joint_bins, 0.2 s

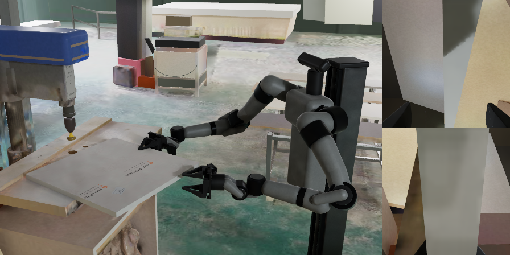R joints -20 34 -9 -79 -54 -39 5, 667 -201 9, 78 63 0, 0 0 100, 18. L joints 2 51 -27 -135 -59 24 -3, 558 113 14, 95 -30 0, 0 0 -100, 49. Torso joints 480. Base. Camera 884 1461 718, -23 -91 -34, -97 25 0

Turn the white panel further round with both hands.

128 128 128 128 128 128 128 0 107 130 141 166 158 72 141 141 128 128 128 128
